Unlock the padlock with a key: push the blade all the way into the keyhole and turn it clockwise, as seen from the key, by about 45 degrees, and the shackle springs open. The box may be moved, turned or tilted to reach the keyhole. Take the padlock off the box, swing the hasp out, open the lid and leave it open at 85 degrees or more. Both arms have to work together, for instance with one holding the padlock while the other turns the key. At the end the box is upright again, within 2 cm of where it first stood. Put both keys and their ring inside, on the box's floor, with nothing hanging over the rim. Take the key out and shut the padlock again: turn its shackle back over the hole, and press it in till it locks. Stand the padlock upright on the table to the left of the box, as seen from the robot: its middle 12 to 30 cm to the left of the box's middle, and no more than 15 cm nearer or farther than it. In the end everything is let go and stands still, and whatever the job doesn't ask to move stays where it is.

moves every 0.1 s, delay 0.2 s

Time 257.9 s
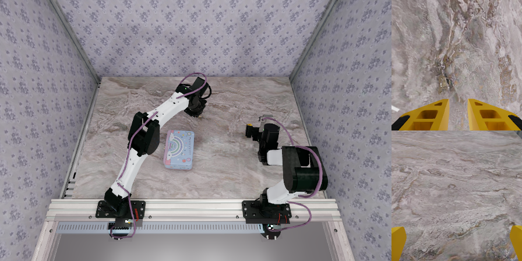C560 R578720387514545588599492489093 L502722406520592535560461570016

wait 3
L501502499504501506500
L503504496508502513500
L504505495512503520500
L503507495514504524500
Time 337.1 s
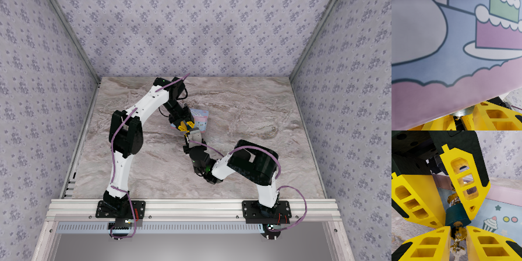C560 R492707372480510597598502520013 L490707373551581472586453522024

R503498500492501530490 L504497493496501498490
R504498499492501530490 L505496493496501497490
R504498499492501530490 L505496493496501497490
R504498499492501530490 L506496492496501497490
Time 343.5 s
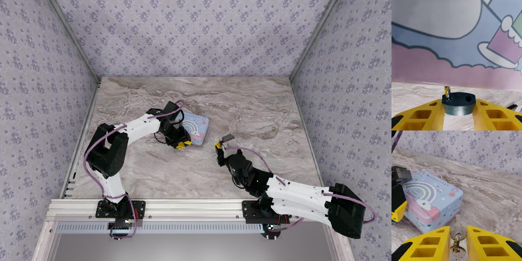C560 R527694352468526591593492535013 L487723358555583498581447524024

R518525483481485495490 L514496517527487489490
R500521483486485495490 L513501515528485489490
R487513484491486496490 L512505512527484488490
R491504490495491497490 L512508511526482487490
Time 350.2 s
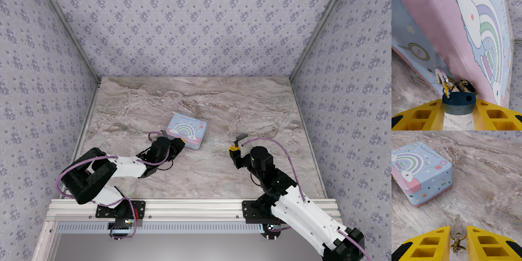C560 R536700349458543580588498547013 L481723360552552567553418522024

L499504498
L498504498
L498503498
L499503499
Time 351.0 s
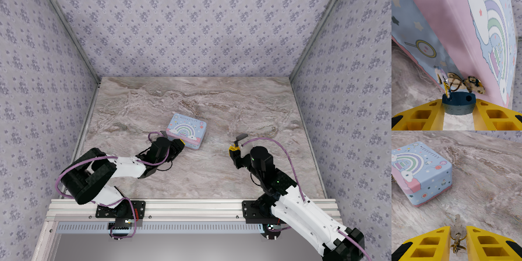C560 R536700349458543580588498547013 L481724359552554566554419523024

hold
L494496496504500507490
L487492491508501514490
L481489487511501520490
L478490485513501524490
L474496485512500528490
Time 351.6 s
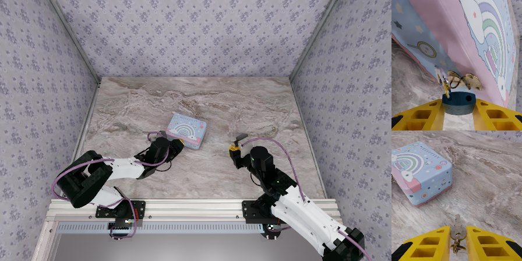C560 R536700349458543580588498547013 L479720357550553568560422517024

L471500485511499530490
L469500486512498531490
L468499486512498532490
L468501487513498532490
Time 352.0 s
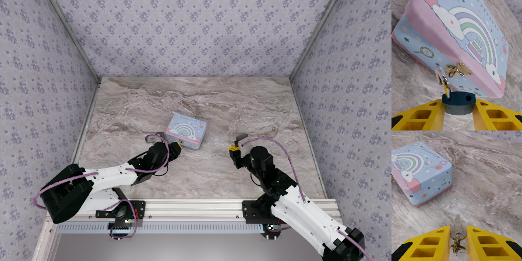C560 R536700349458543580588498547013 L474716353541553574576435505024

L468502488513498532490
L472509492513497532490
L476514495514497531490
L481521499515497531490
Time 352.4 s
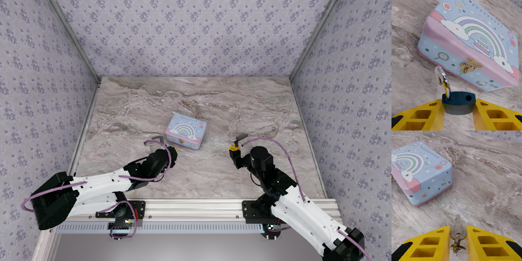C560 R536700349458543580588498547013 L468715348529553580590456496024

L485525502515497530490
L490522505517498527490
L495515507519498523490
L497511508517498514490
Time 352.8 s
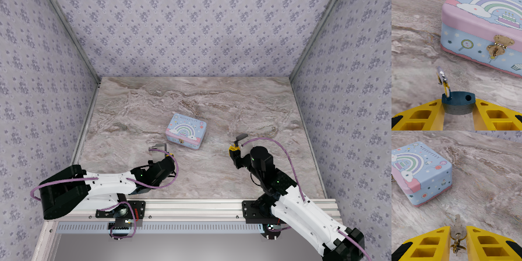C560 R536700349458543580588498547013 L464725346515553584599489490024

L499508508513497506490
L500502507511496500490
L501501506509496498490
L499503504507496498490
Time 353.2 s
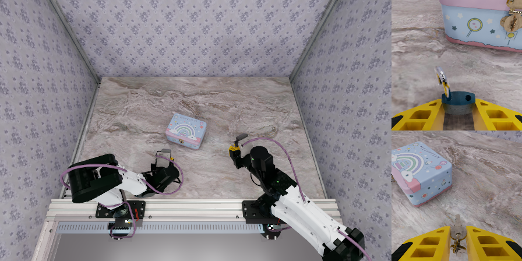C560 R536700349458543580588498547013 L464732347509547588599504488024

L497504502505497499490
L497505501505497499490
L497505501505497499490
L496505501504497500490
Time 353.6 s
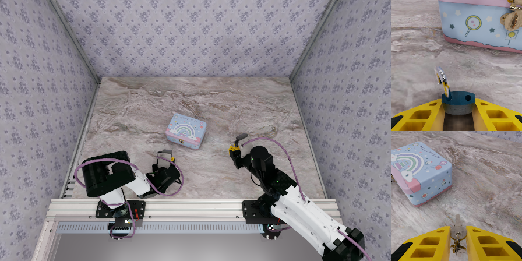C560 R536700349458543580588498547013 L464734348510544589599502488024

L495506500503498501490
L494509498502498502490
L494508498501498503490
L494508497500498503490
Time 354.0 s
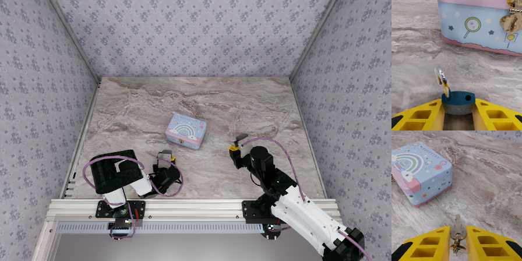C560 R536700349458543580588498547013 L465734349510541591599499490024

L493509496499499504490
L493509496499499504490
L493509496499499504490
L493509496499499504490
L493508496499499504490
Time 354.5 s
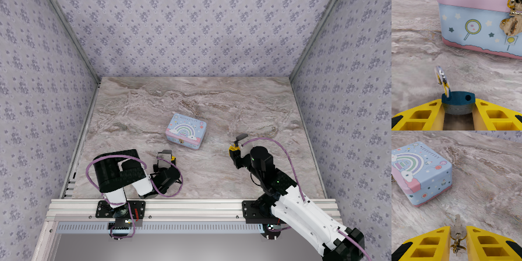C560 R536700349458543580588498547013 L465734349509540591600499490024

L493508496499500504490
L493508496498500504490
L494508496498500504490
L495507497497500504490
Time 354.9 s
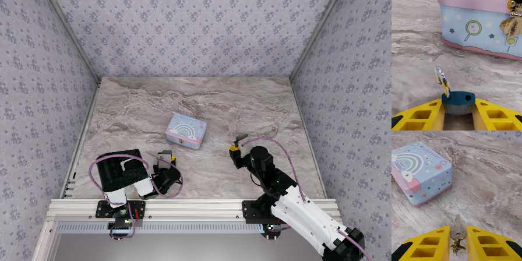C560 R536700349458543580588498547013 L465734349509538592600498491024

L495507497497500504490
L495507497497500504490
L495507497497500504490
L496507497497500504490
L496507497497501504490
L496507497497501504490
L496507498497501504490
L497506498497501503490
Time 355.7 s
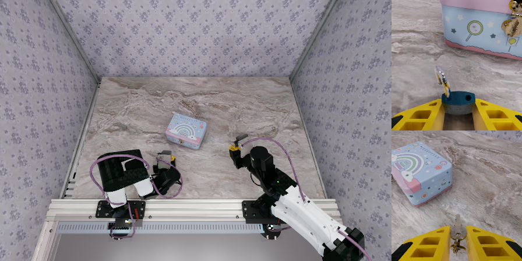C560 R536700349458543580588498547013 L465734349508538592600499492024

L497506498497501503490
L498506498497501503490
L498506498498501503490
L498506498497501503490
L497506498497501503490
L498506498498501503490
L497506498497501503490
L498506498497501503490
L498506498498501503490
R500500500500500500505 L499503499497501503520
L500500499497501503520
L500498493489502504514
L499496487481503505500
L501493484475503504500
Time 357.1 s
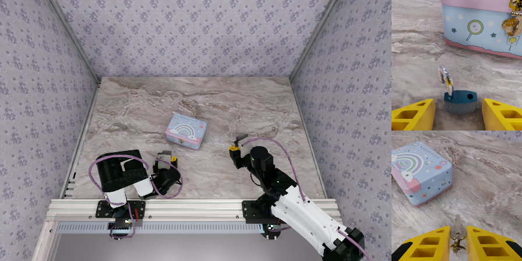C560 R536700349458543580588498547013 L464734348507540591600501492042

L503490484473503504500
L505485488472503502500
L505480492472502501500
R486505499502500501500 L506476496475501499500
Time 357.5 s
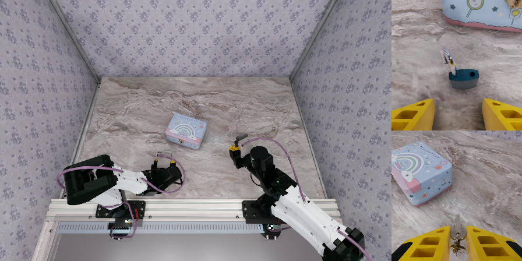C560 R536700349458543580588498547013 L463733342506564577599507486042

R472510498505499502500 L509474498479502497500
R464514497506499504500 L511474499482503496500
R466516500507503505500 L512472502484503495500
R467509504510506508500 L515469506485504494500
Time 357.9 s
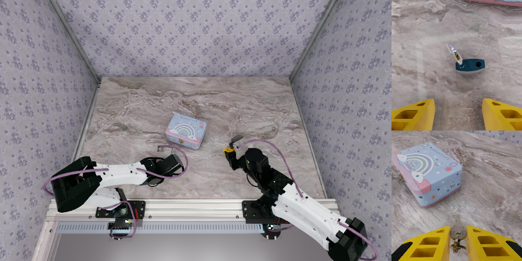C560 R527704346453543577585497553013 L461731340500583556598510486042

R467501506511506510500 L516468508487504494500
R467498506512506512500 L515471511487505494500
R466496505513506514500 L513475512486505496500
R465493504513505515500 L512477514486505496500
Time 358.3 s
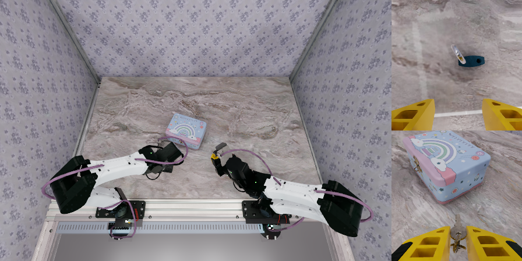C560 R516713345454541579584492553013 L461725340500592539599507485042

R465494503512504515500 L513477516487506495500
R465491504512504515500 L513477518487506495500
R463487504512504515500 L512477518488506495500
R471482504510503514500 L513480516493506494500
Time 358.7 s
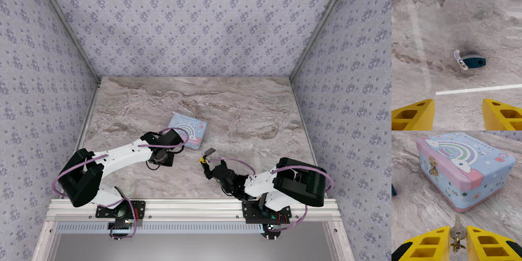C560 R505719345453532582585491552013 L461723342497598520598506483042

R477482503509503513500 L512481514495506494500
R482488503507502509500 L511482514496506494500
R482497501506502505500 L512482518497504494500
R484499500505501503500 L512482519499504493500
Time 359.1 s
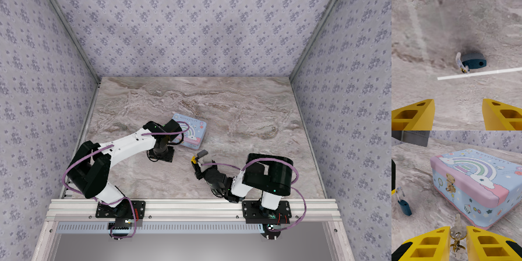C560 R495716345451520585586497551013 L460721343496600506598505480042

R488499500504501503500 L511483517501504493500
R491500500504501502500 L511483517501504494500
R492501500503500501500 L511484517502503494500
R491503499503500500500 L512484519502503494500
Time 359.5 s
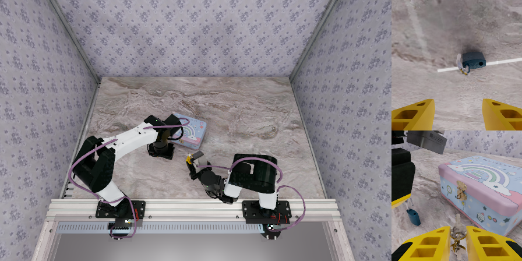C560 R491716346451515586587499550013 L460720344495600499598504479042

R491503498 L511485518503503493500
R492504498 L511485518503502493500
R496504499 L511486517504502493500
R499504500 L511486517505502493500
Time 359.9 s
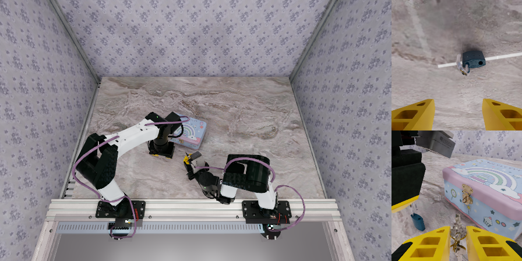C560 R488717345450513586586500550013 L460720345495600495598504478042

R500504499 L511487517506502493500
R500505499501500497500 L511487518507502493500
R500505499501500497500 L510488516506502494500
R499504499 L508492511505502496500
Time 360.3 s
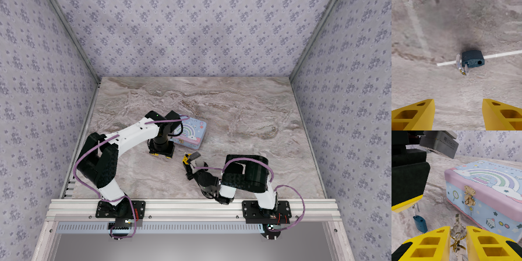C560 R488717345451512586587500550013 L461718346497600495597502478042

R499502499 L506495508504501497500
L504497505503500498500
L504498505503500498500
L503498504503500498500
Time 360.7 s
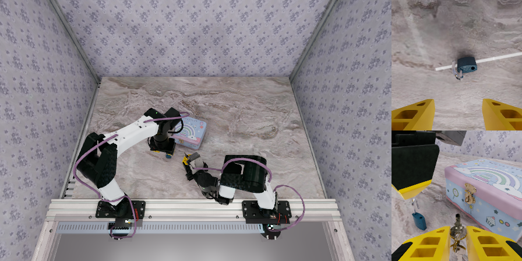C560 R487717345451512586587498550013 L462717348499600497597500476042

L502498503
L501498501
L500498500
L500498499
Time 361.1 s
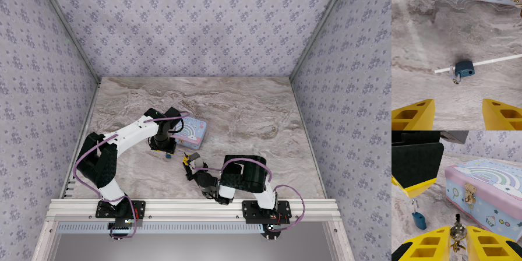C560 R487718345451512586587497550013 L463717349500600499597499476042

L499498499
hold
hold
hold
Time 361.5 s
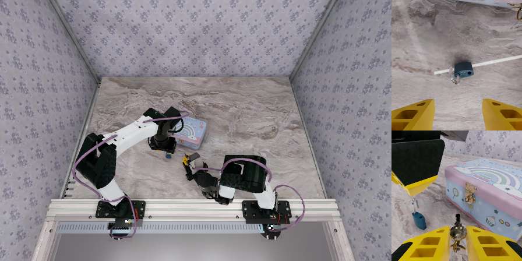C560 R487718345451512586587497550013 L463716350501600500597499476042

L499501499
L499501499
L499501499
L499504499499491501500
L500506499499483501500
L500509499499476501500
L500511499499472501500
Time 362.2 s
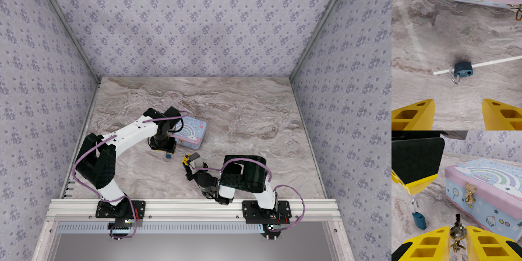C560 R487718345451512586587497550013 L463716350501600500598499480042

L499513499499470501500
L499514499499469501500
L500515499499469501500
L500515499498469501500
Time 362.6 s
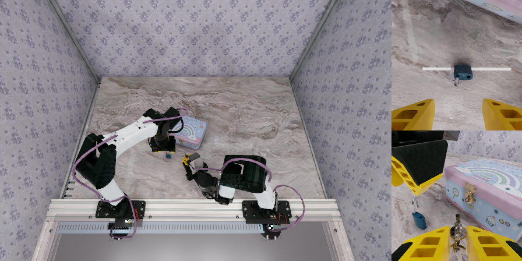C560 R487718345451512586587497550013 L463717349502600501600498505042

L500516499498471501500
L500517499498474501500
L499519498497481502500
L499520498497487502500
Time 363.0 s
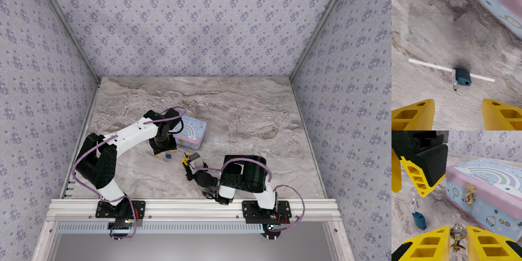C560 R487718345451512586587497550013 L464719350502600503595497530042

L499520498497491502500
L498521497497494502500
L498522497496496503500
L498521497496497503500
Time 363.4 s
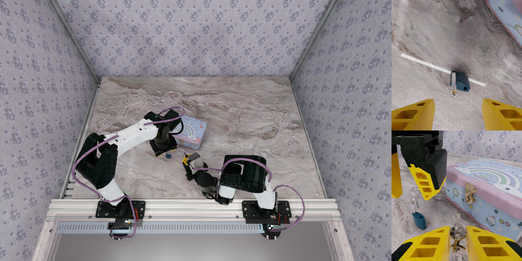C560 R487718345451512586587497550013 L464721350503600504592496539042

L499519497496497503500
L498516496496497503500
L498514496496497503500
L497514496496497503500
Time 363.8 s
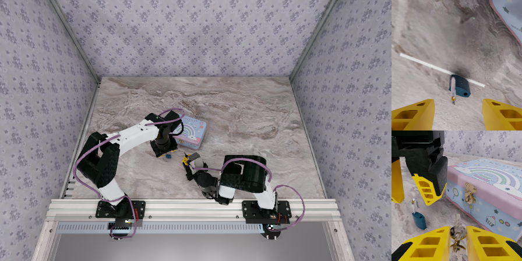C560 R487718345451512586587497550013 L464723350503600504592496539042

L497514496496497503500
L497514495496498503500
L497512495497498502500
L498507497
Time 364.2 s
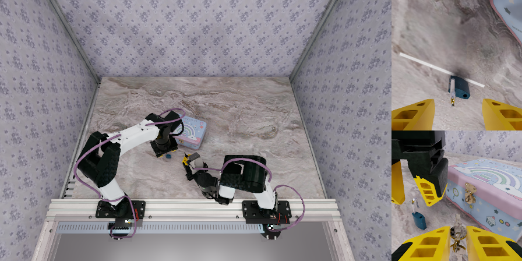C560 R487718345451512586587497550013 L464725350502600502591498540042

L500502500
hold
L500500500500500500495
L500500500500500500495
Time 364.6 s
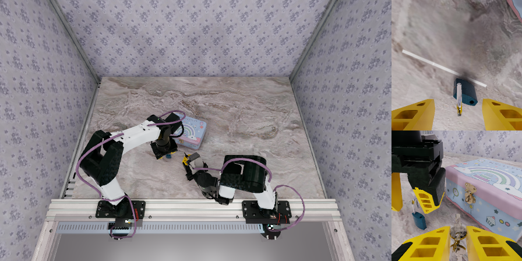C560 R487718345451512586587497550013 L463727349501600501591499542042

L500499500500500500490
L500499500500500500490
L500499500500500500490
L500500500500500500490
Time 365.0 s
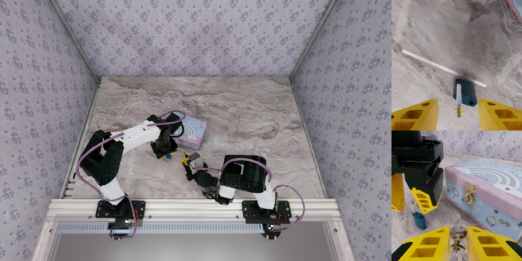C560 R487718345451512586587497550013 L463727349501600501591499542031

L500499500500500500490
L500499500500500500492
hold
hold
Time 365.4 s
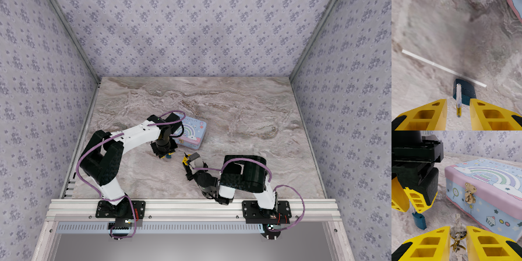C560 R487718345451512586587497550013 L463727349501600501591499542018

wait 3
L500499500500500500495
L500498500500500500495
L500498500500500500493
L500498500500500500494
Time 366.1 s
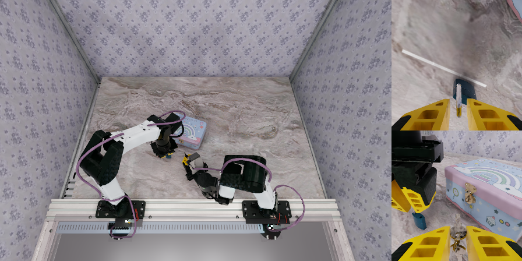C560 R487718345451512586587497550013 L463727349501600501591499542013

L500498500500500500495
L500498500500500500495
hold
hold
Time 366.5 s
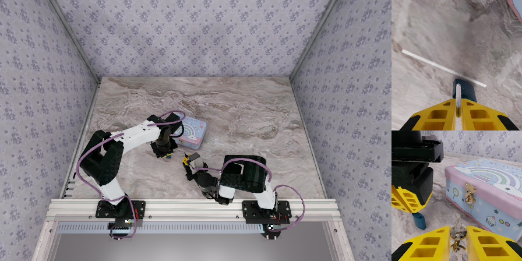C560 R487718345451512586587497550013 L463727349501600501591499542004

hold
L500498500500500500505
hold
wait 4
L498488499498494496500
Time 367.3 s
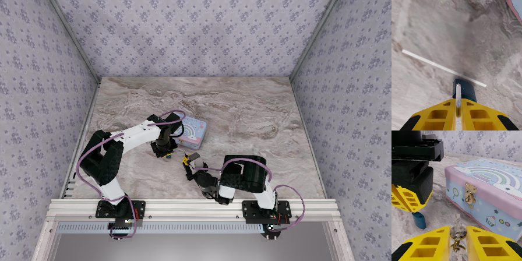C560 R487718345451512586587497550013 L463726349500600501591499542004

L496476497496488491500
R487503504 L489468493494483487500
R474505507 L483464488494481485500
R462507510 L479466482494481484500
R461509510 L477472477492482484500
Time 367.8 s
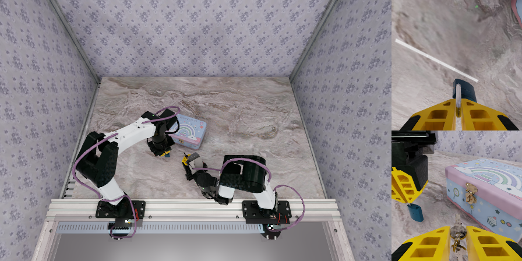C560 R484718346451511586587498550013 L460719349510599497583493555004

R475512507499500496500 L483486477492488489500
R479514506499500494500 L491497480489478494500
R480515505499500494500 L500503485488470498500
R477514506499500495500 L501504489488465499500
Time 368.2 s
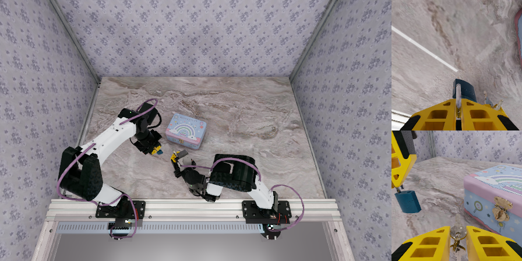C560 R474718349450509586587501550013 L454711346523597497570486570004

R484512505499500495500 L500504491490471500500
R492511502499500494500 L499504492488460501500
R498510501499500494500 L500504492485449502500
R499509501499500495500 L504504491487458502500
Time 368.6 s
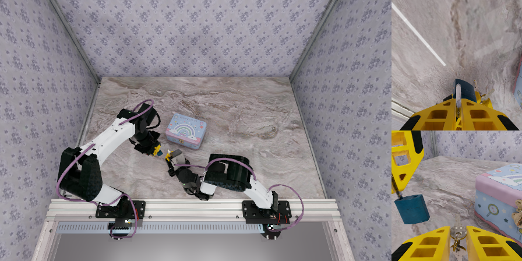C560 R468719350450509586587501550013 L455711345524597495545493589004

R499509500499500495500 L508504490491473501500
R499508501499500495500 L510504490495486500500
R499507501499500496500 L511503490497493500500
R499505500 L510503492498496500500
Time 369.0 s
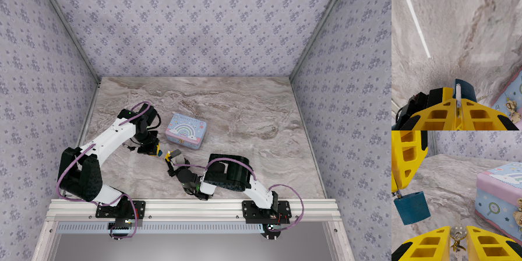C560 R468721350450511586587499550013 L456711344523597494513503599004

R500503500 L510503493
L510504494
L508503496
L505503498506521497500
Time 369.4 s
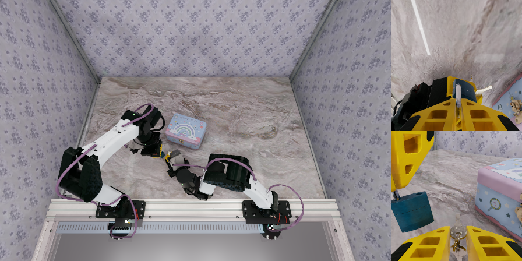C560 R468722350451512586587497550013 L459711342523597493510505599004

L503503499512542496500
L503503499516561494500
R500498500 L503503499519571493500
R500497500 L503503499520576493500
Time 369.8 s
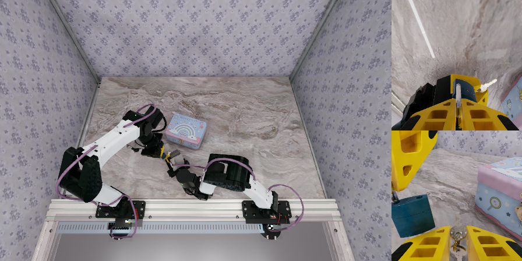C560 R468723350451513586587497550013 L459711341523597493534499594004

R500496500 L503503499521578493500
R500496500 L503503499515559494500
R500496501 L503503499510538496500
R499496501 L503503498506522497500
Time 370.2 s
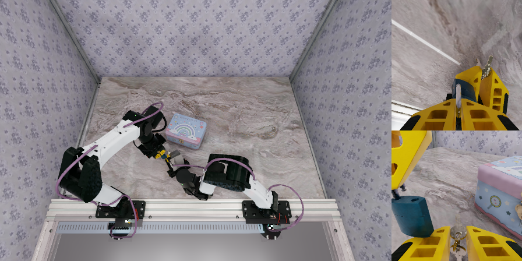C560 R468723350451514586586496550013 L459711342524597493584483552004

R500495501 L503503498503513498500
R500495501 L502503498502509498500
R499495501 L502503497502507499500
R499496501 L502503497501504499500
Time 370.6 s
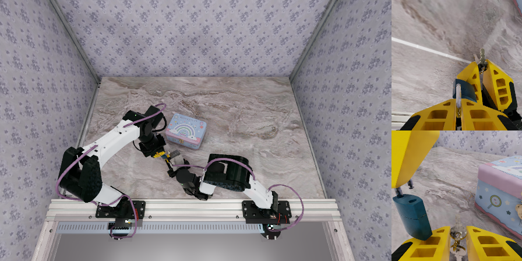C560 R468723350451514586586496550013 L459711342525597494590480538004

R500496501 L502503497
R499496500 L502503497
R499496500 L501503497
R499496500 L501503497
